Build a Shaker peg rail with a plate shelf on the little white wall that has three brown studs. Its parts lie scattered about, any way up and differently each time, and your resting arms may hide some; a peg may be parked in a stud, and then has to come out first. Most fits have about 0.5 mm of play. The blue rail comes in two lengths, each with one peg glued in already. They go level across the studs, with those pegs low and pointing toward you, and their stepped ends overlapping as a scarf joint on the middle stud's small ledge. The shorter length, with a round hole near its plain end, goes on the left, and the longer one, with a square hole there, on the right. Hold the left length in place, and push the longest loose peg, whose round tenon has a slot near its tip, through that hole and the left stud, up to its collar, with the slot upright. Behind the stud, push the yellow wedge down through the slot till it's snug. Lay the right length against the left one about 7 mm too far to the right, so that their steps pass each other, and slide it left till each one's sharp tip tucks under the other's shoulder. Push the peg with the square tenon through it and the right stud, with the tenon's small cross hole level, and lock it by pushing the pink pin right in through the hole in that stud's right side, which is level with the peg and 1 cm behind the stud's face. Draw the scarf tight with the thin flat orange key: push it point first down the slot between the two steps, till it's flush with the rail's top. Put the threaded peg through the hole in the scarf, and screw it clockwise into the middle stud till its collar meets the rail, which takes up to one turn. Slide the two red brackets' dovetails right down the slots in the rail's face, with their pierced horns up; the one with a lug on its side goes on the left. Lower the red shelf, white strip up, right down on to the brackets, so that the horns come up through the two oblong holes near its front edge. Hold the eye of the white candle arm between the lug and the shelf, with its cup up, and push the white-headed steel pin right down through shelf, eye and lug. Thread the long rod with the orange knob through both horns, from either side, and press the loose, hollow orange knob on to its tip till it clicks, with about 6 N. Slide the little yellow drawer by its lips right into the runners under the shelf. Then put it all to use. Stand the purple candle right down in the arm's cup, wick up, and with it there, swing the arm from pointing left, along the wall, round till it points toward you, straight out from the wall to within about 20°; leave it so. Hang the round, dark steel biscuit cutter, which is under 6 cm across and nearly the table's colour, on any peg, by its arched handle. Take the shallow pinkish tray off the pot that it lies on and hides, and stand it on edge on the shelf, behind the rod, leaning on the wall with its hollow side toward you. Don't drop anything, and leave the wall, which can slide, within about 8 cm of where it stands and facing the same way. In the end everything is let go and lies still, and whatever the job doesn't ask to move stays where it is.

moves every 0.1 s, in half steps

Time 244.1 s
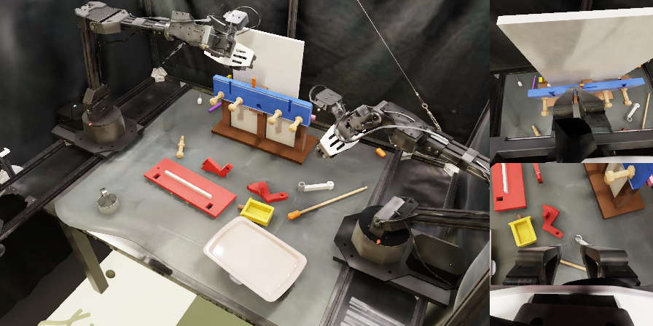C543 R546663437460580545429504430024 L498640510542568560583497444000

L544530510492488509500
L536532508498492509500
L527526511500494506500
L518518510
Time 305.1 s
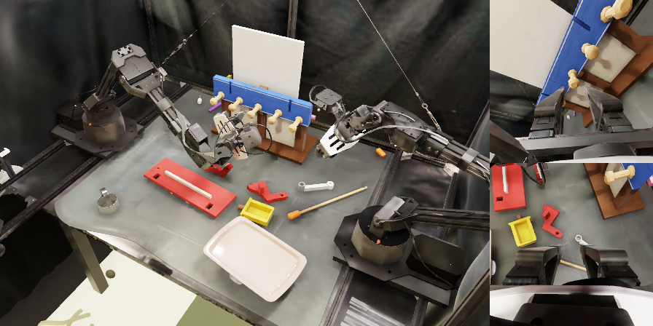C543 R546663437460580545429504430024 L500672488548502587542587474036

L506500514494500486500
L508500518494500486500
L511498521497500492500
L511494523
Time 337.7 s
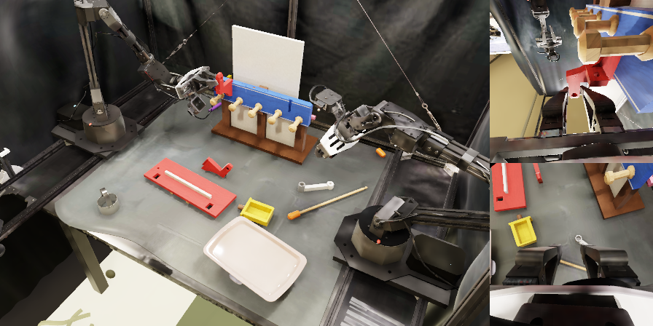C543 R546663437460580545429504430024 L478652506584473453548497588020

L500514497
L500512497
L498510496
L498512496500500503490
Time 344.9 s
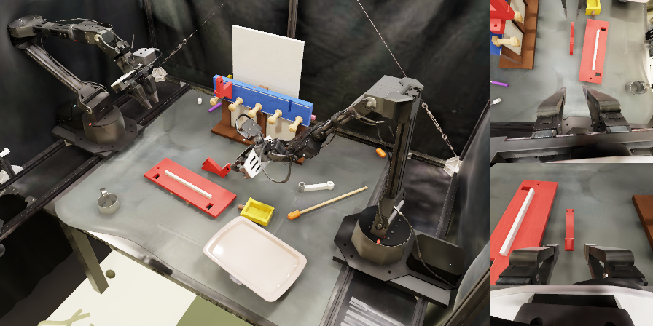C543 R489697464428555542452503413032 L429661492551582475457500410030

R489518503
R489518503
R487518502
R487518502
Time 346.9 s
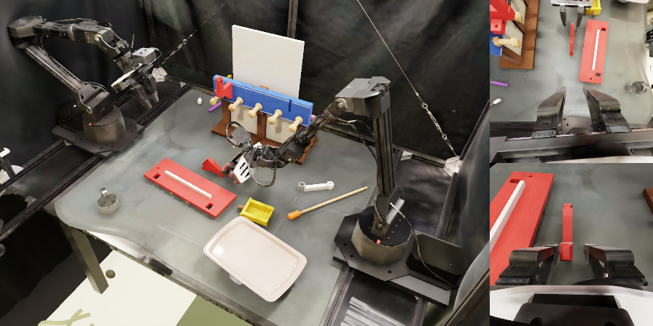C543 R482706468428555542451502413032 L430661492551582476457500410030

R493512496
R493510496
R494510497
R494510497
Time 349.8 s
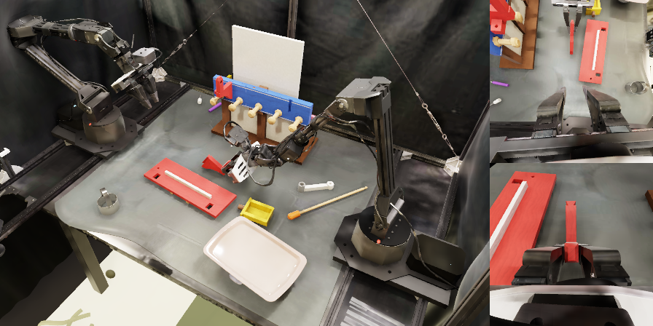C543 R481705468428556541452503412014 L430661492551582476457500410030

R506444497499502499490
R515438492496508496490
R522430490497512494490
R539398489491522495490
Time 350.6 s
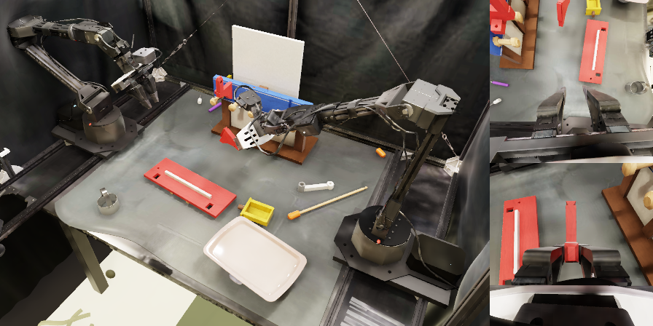C543 R495677467449570550426494433014 L430661492551582476457500410030

R566418525463566488490
R565410521461570489490
R566406514464570489490
R570398506468570490490
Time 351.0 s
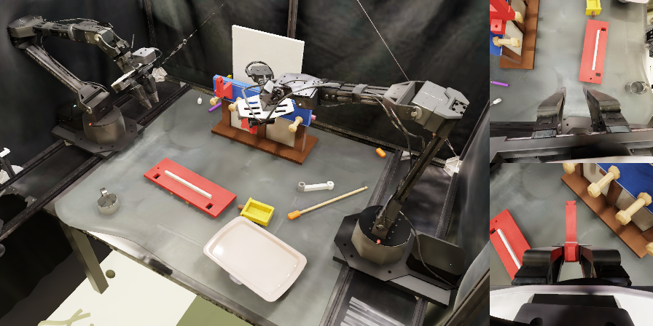C543 R504665468471583549407488465014 L430661492551582476457500410030

R574390502475568491490
R574392507481570491490
R576396517485572489490
R568424535489570488490
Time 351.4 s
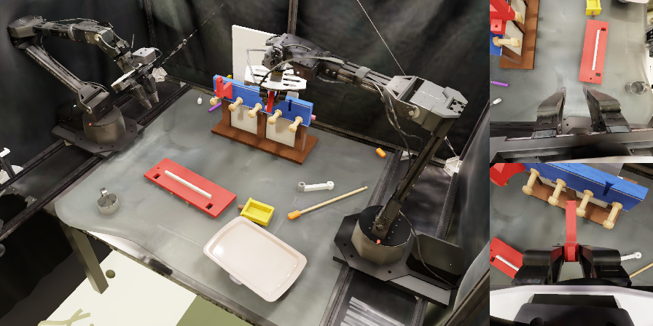C543 R517645469498590543401491513014 L430661492551582476457500410030

R560454546492566485490
R547482553495556485490
R538496553495548485490
R528516541497532489490
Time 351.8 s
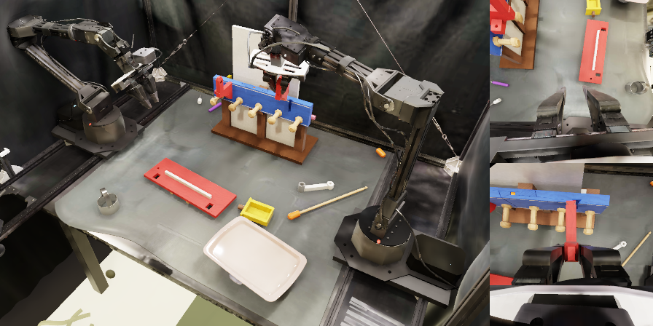C543 R523642476517592537409499542014 L430661492551582476457500410030

R521528530500520492490
R517532520500512494490
R515532513501506496490
R515524508500506497490
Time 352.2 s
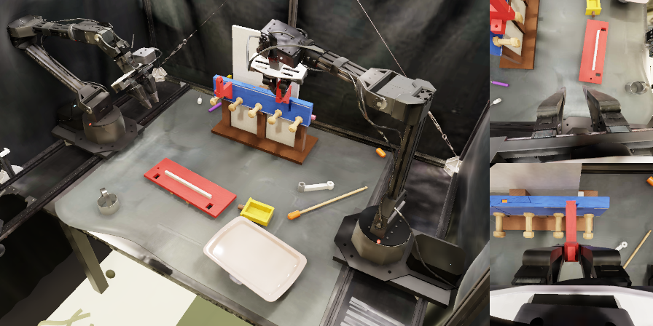C543 R524647478520591536412501547014 L430661492551582476457500410030

R516514506
R516506506500506497490
R514504505
R514502505
R514502505
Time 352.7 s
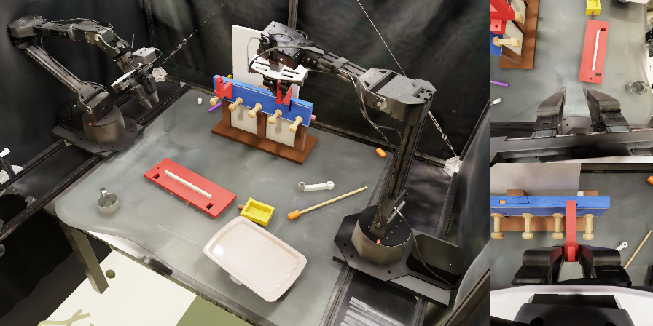C543 R524648479520591535412501548014 L430661492551582476457500410030

R512502505
R509502502
R504502498
hold
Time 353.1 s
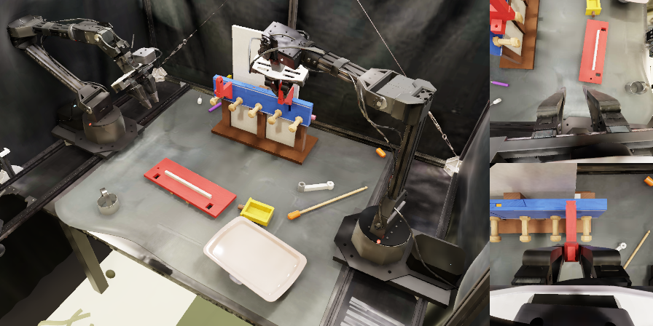C543 R526648479521591535413502549014 L430661492551582476457500410030

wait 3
R502498504
R505498507
R506498508
R508500510499498501490
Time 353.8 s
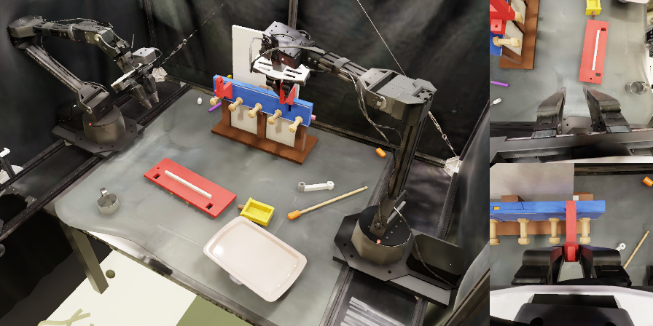C543 R527648480522591535413502550014 L430660492551582476457500410030

R502502507
R499504504
R499504504
R502506504
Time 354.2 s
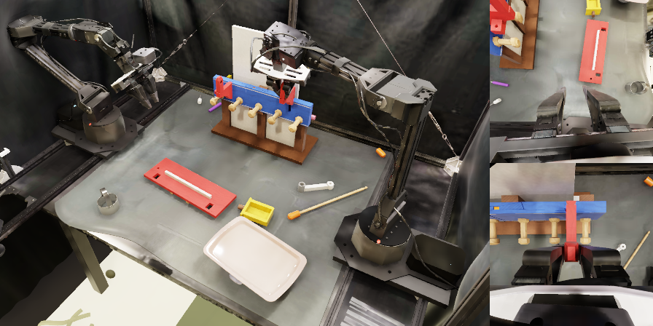C543 R527649480521591534413502549014 L430661492551582476457500410030

R500506503
R500506503
R500504503
R500504503
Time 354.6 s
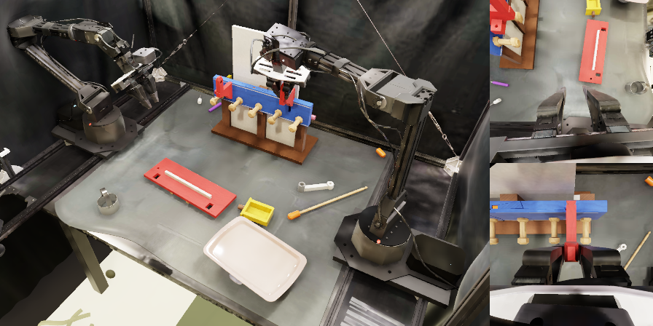C543 R527650480521592534413502549014 L430660492551582476457500410030

R500502503
R500504503
R500504503
R501506501
R501510501
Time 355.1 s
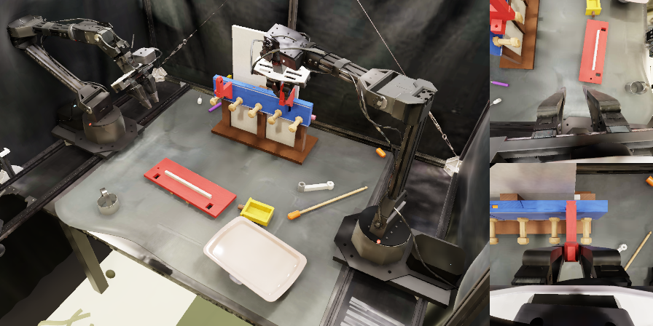C543 R527650480521591535412501548014 L430660492551582476457500410030

R501512501
R499514501
R497516500
R497518500
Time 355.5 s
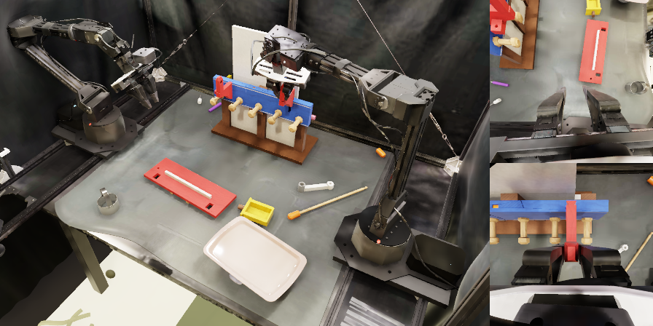C543 R526651480520591536412500548014 L430660492551582476457500410030

R499520499497500497490
R499522499
R499524499
R499522499
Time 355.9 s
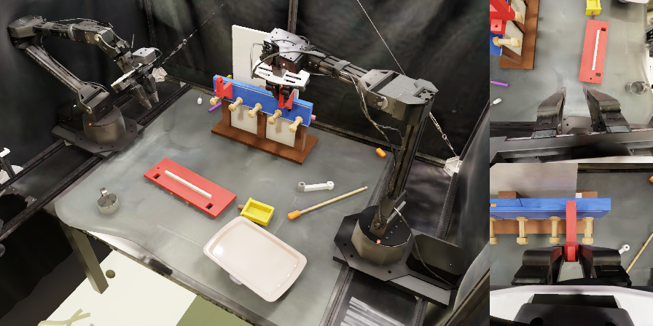C543 R526653480520591535412501548014 L430660492551582476457500410030

R499522499
R499522499
R499522499
R499522499
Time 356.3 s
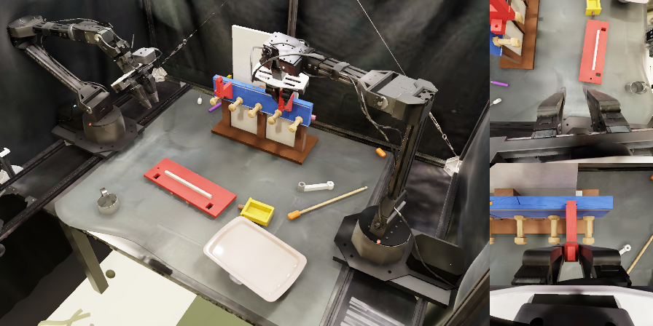C543 R526655480520591535412501548014 L430660492551582476457500410030

R499522499
R497520497
R499526499
R499530499
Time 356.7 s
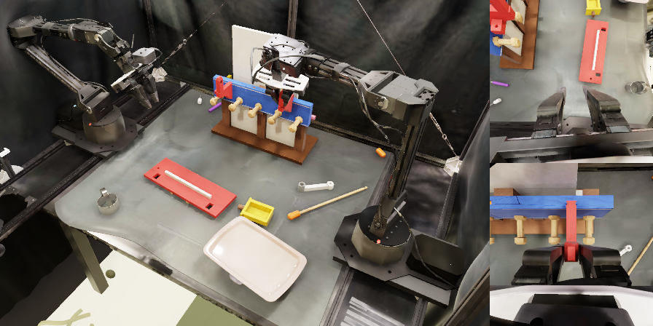C543 R526655480520591536412500548014 L430660492551582476457500410030

R500500500500500500490
R500500500
R500504500
R500504500
R499502499
R499498499496500499490
R499496499493500499490
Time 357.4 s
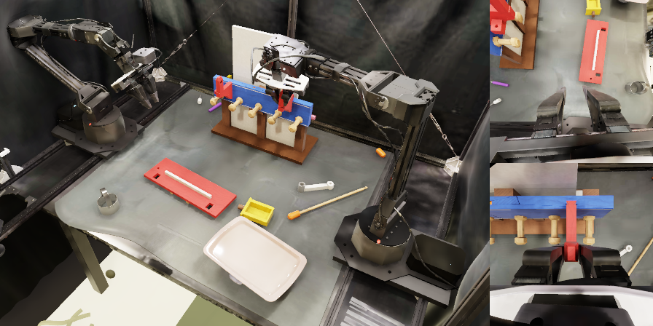C543 R526655480520591536412500548014 L430660492551582476457500410030

R496494499490500499490
R494494497493502499490
R497496497
R496498496
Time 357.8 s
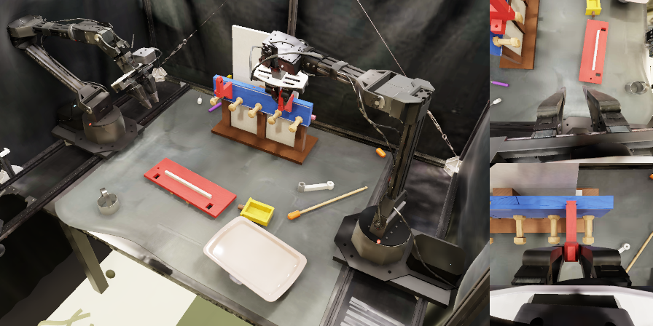C543 R526655480521592533413502548014 L430660492551582476457500410030

R496498496
R496500496
R496504496
R496506496
R497508494
R497510497
R498514496
R497518494497498500490
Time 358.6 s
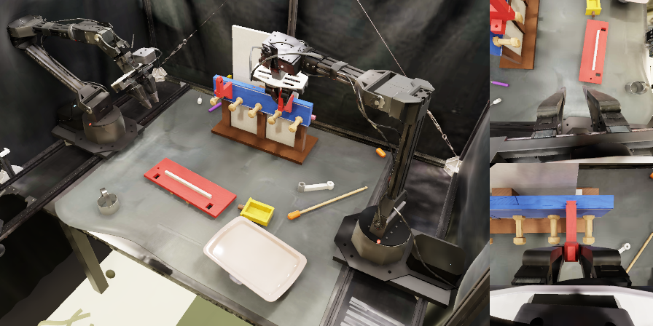C543 R526656481521592533413502549014 L430660492551582476457500410030

R497522494
R497522494
R497522494
R497524494
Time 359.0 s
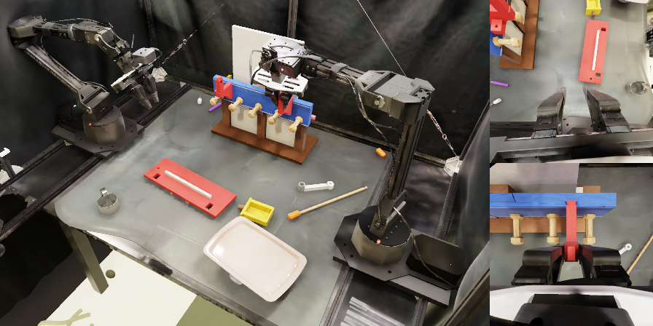C543 R526658481521592533413502548014 L430660492551582476457500410030

R497522494
R497520494
R497518494
R497516494
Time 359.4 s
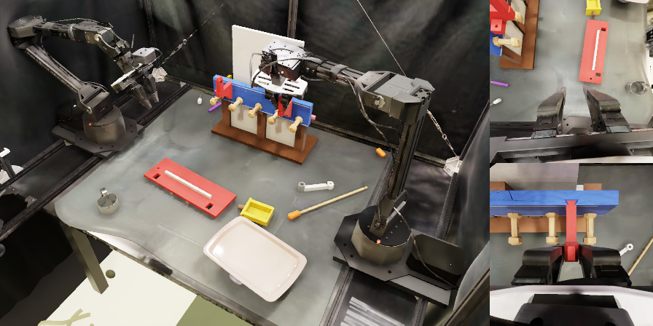C543 R526660481521592533413502548014 L430660492551582476457500410030

R498516496
R497516494
R497518494
R497516494
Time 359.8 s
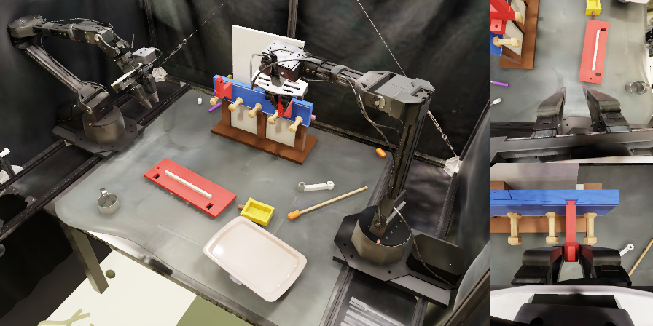C543 R526660480521592534413502548014 L430660492551582476457500410030

R498516496
R498514496
R497516494
R497516494
R497516494
R497516494
R497516494
R497516494
R498510496497500500514
R500504500499500499512
R500504500499500499510
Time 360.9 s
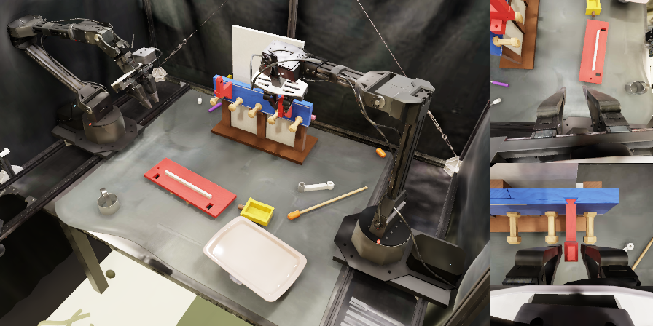C543 R526661480521592533413502549024 L430660492551582476457500410030

R499504501
R493502496
R488504489
R485504484
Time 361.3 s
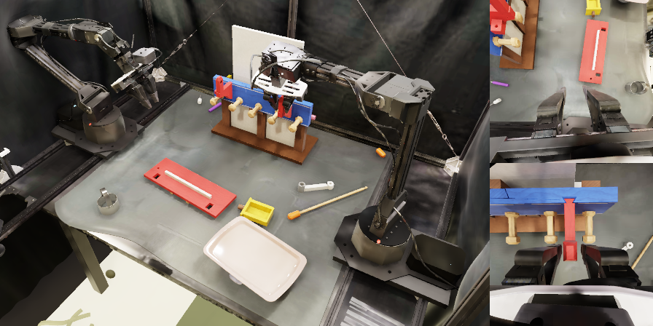C543 R526661480521592533413502550025 L430660492551582476457500410030

R482506478
R475506464
R469506453
R459502455500488500500
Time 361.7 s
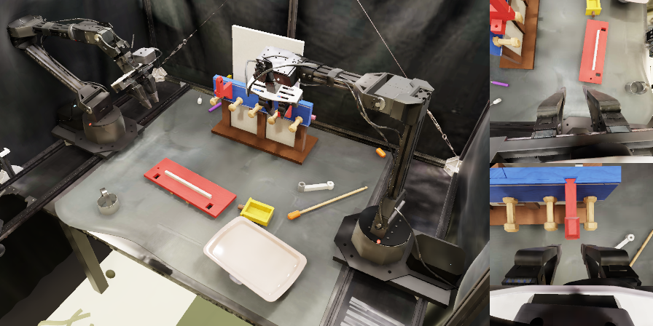C543 R522662474521592532413503549025 L430660492551582476457500410030

R454498464499482501500
R435506476493466502500
R417512484489454501500
R397526486486442498500
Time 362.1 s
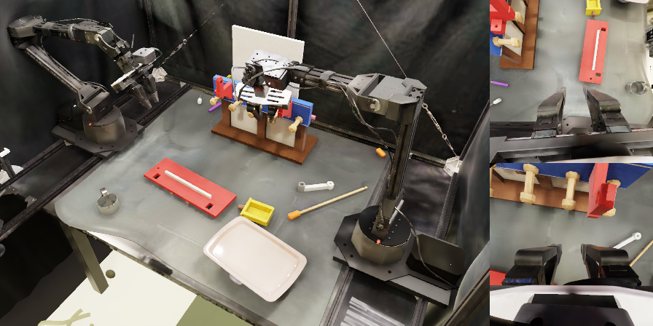C543 R512664470516594531405506530025 L430660492551582476457500410030

R384534482484434499500
R380542475484430499500
R380542472484430499500
R379544467486430501500
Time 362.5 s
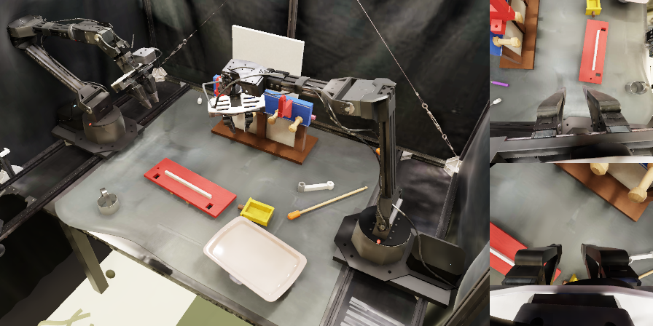C543 R493672467507596526401510488025 L430660492551582476457500410030

R379546464486430501500
R380546459489430503500
R382546455489430506500
R387546452490434508500
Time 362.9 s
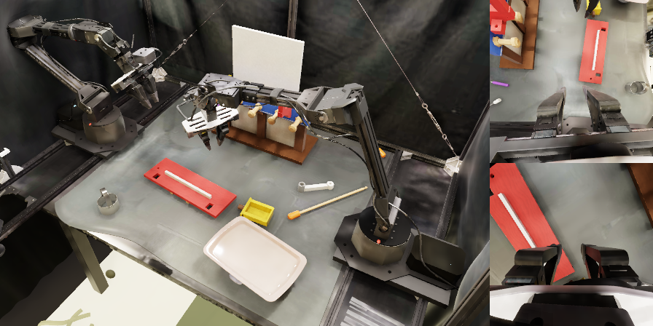C543 R475681461498598519415509448025 L430660492551582476457500410030

R393548452492436509500
R405542453493444507500
R417538455495450509500
R436534464496462507500
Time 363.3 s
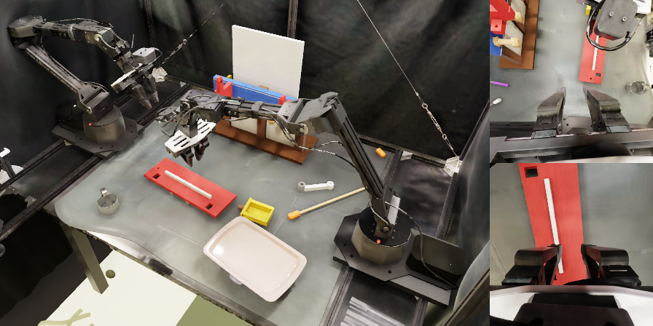C543 R461691455492599513437505423025 L430660492551582476457500410030

R448534472496472507500
R465530482497486506500
R477530490500492506500
R483512492500496506500
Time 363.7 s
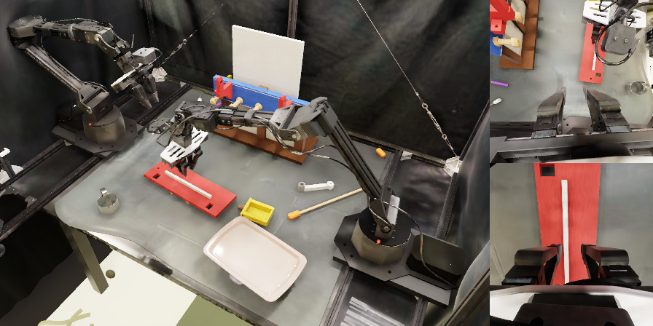C543 R457697453490599511443503418025 L430660492551582476457500410030

R488504492499496504500
R492498490
R491496492
R491496492
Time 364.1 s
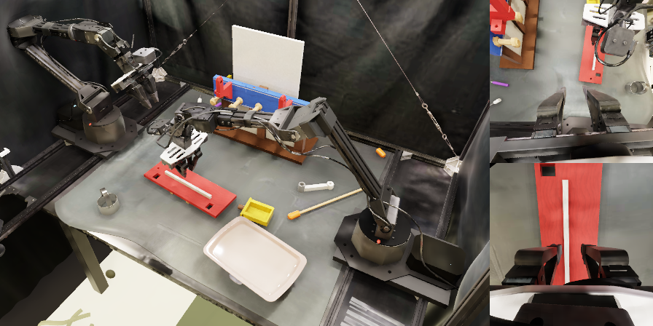C543 R456698453490599511443503418025 L430660492551582476457500410030

R491496492
R493496493
R494494495
R496496496
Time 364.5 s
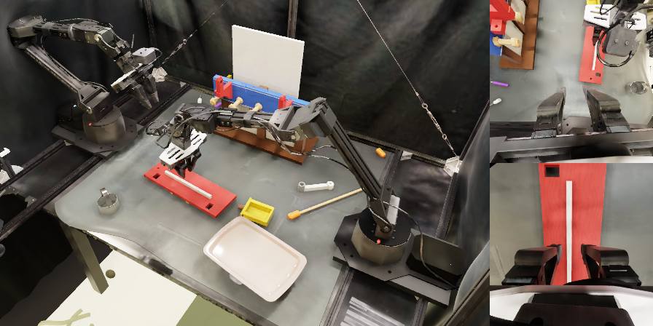C543 R456698452489599510444502417025 L430660492551582476457500410030

R499496499
R499496499
R499496499
R500496500
R499496501
R500496500
R499496501
R499496501
R499496501
R499496501
R499496501
R499496501
R499496501
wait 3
R501504501
R502510504
R502512504
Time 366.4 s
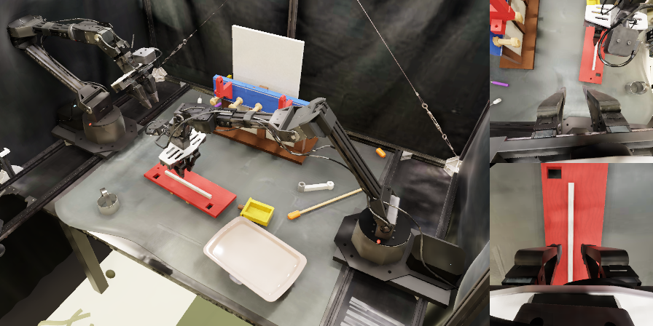C543 R455698452488599510444502417025 L430660492551582476457500410030

R502518504
R504524504500502500500
R506526503
R507530501
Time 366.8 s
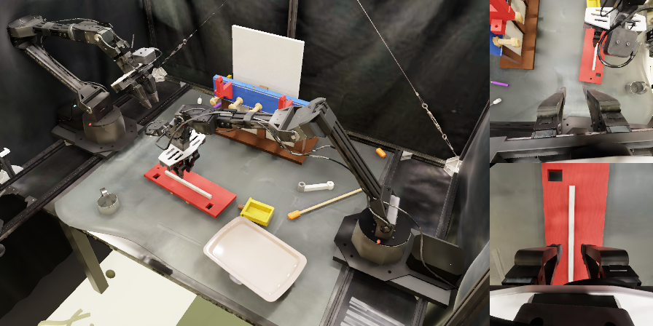C543 R454699453486598511444502417025 L430660492551582476457500410030

R507530501
R507530501
R507532501
R509538502
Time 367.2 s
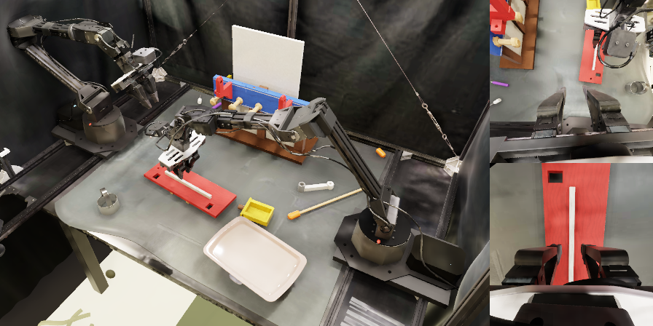C543 R454700453485598511444501417025 L430660492551582476457500410030

R509536502
R510540501497502494500
R510544501497502494500
R510542501497502494500
